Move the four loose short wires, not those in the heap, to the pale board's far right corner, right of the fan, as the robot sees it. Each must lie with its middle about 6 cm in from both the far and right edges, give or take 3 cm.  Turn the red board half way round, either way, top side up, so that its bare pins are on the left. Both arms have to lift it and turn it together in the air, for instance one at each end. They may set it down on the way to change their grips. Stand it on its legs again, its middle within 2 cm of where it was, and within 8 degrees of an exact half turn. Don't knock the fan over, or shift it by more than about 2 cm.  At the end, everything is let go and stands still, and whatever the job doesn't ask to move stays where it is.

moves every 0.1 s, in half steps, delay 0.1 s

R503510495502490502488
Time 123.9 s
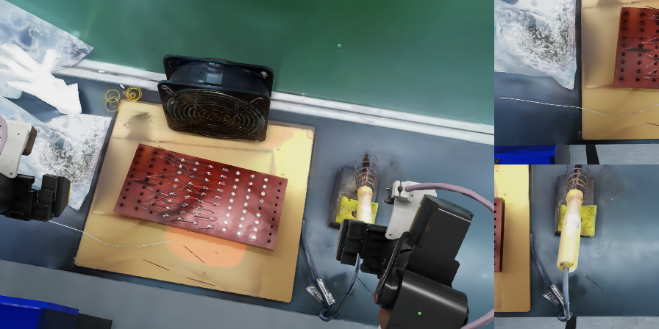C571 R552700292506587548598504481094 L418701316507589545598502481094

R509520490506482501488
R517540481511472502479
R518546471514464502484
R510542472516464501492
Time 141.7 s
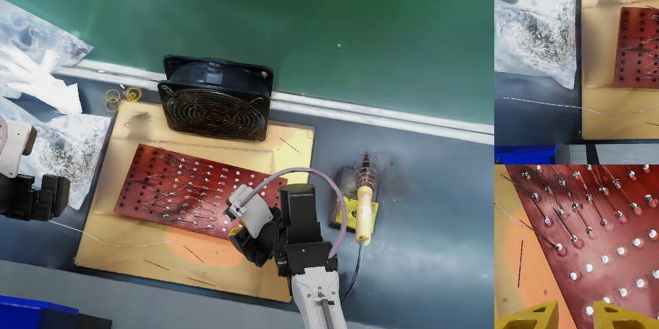C571 R496751306439572533563519575017 L418701316507589545598502481094

R437504449507504495500
R460498466504506497500
R464510478505510495500
R459522482509510494500
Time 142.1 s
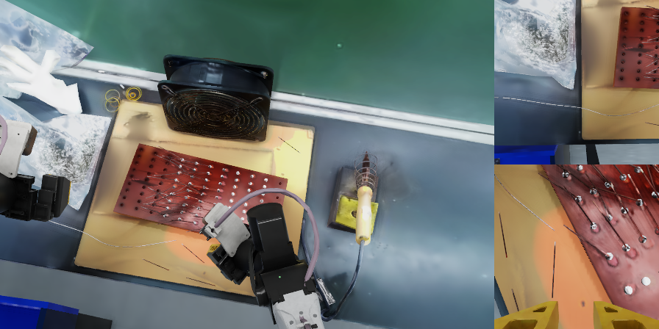C571 R487753300440572535563515577017 L418701316507589545598502481094

R451528474509506492500
R469520481507508493500
R487522494507510495500
R498528502507508495500
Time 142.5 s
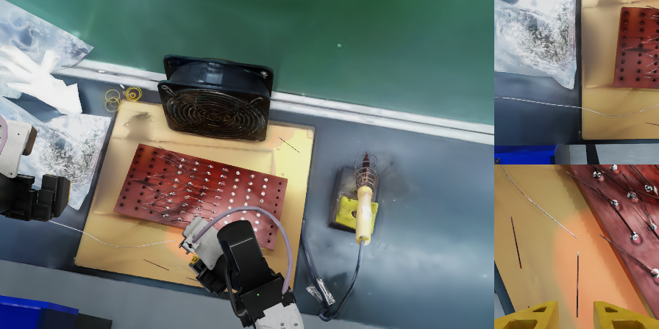C571 R479757296442572538563510577017 L418701316507589545598502481094

R502534502503506495500
R502536500501504496500
R502530498
R500524498
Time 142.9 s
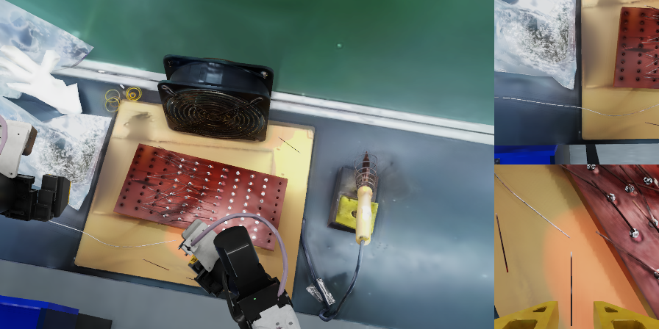C571 R479762297444571541565507576017 L418701316507589545598502481094

R500524498501502496500
R498522498
R499522496
R500518498
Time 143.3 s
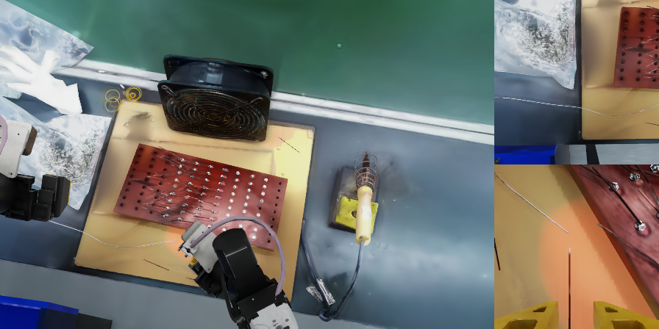C571 R479765297444572542565506576017 L418701316507589545598502481094

R500512498
R500506498
R500504498
hold
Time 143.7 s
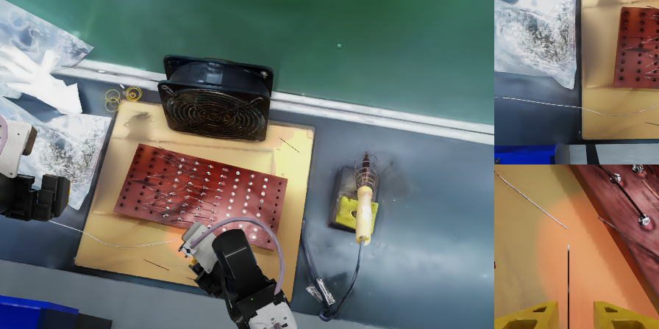C571 R479766297445572542565506576017 L418701316507589545598502481094

R500502498
hold
hold
hold
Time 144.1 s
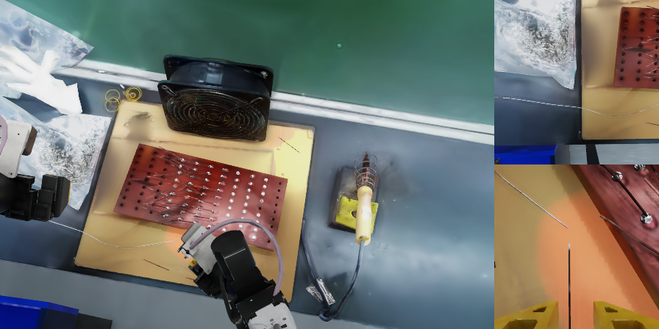C571 R479767297445572542565505576017 L418701316507589545598502481094

R495514497502498500500
R491526495
R492536491
R499534492
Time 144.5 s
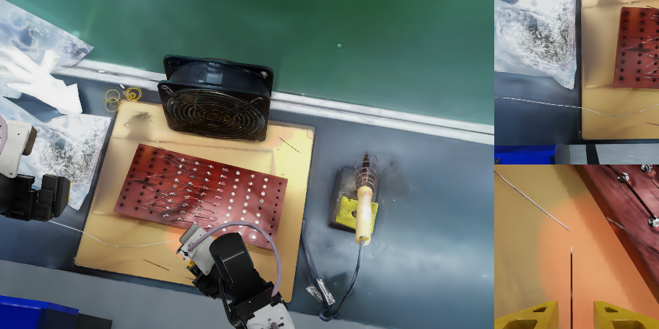C571 R477769297445571543565504576017 L418701316507589545598502481094

R501526496
R502522498
R502520498
R502520498
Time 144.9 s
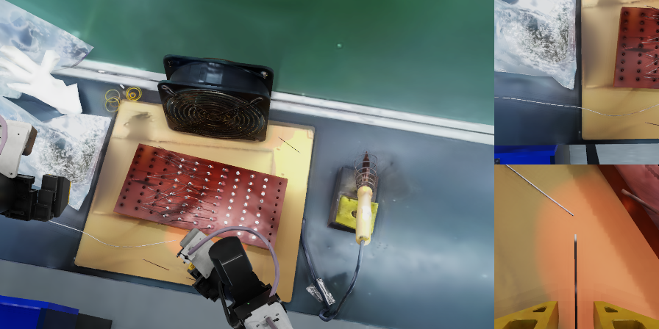C571 R477773296445572543565504576017 L418701316507589545598502481094

R502520498
R505520493
R506520489495498497500
R506520489493498497500
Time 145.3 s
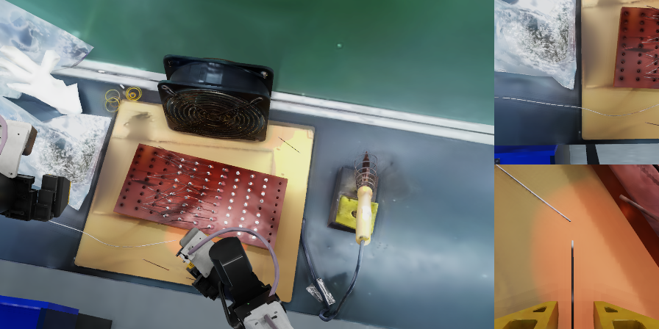C571 R477774297444570545565503576017 L418701316507589545598502481094

R506520489493498497500
R508520489493498495500
R508520487493498495500
R508520489493498495500
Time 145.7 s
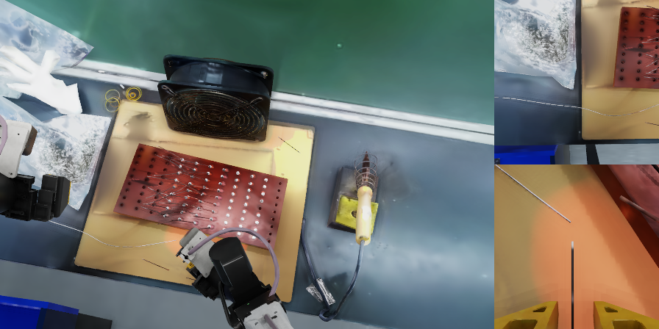C571 R477774297444569545565503576017 L418701316507589545598502481094

R506518489493498497500
R506518489493498497500
R506518489493498497500
R506518489493498497500
R506518489493498497500
R506518489493498497500
R506518489493498497500
R506518489493498497483
R506518489493498497483
R509518490493500495500
R507516491495500495500
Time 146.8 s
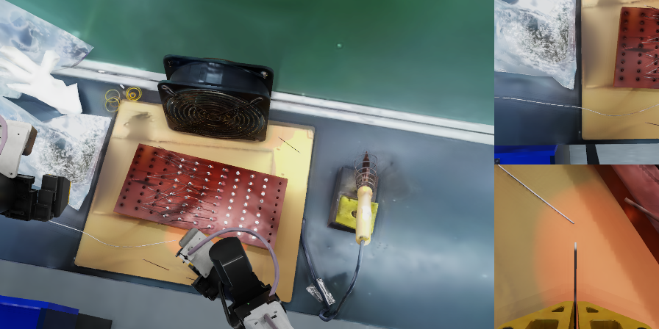C571 R476774297443569544564503577001 L418701316507589545598502481094

R507516491495500497500
R509516492495502497500
R511494492495502495500
R513472492493500495500
R522440498
R527410514
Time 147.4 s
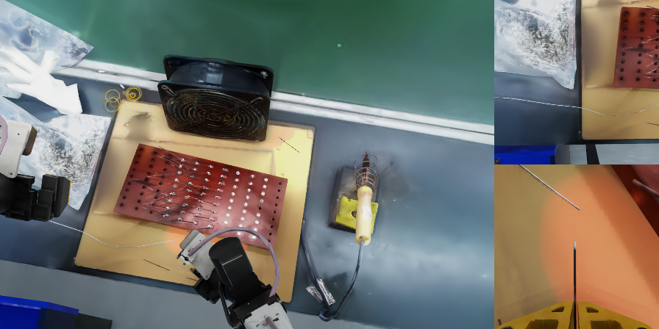C571 R478774294445574540564506577001 L418701316507589545598502481094

R515412530513502506500
R495418543522500511500
R483426545524498512500
R484432541520498513500
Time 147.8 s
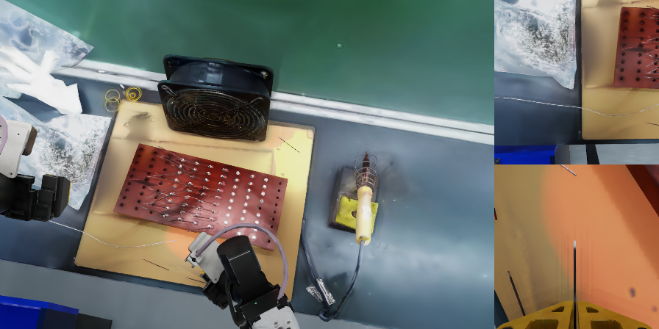C571 R483771291449578535565508576001 L418701316507589545598502481094

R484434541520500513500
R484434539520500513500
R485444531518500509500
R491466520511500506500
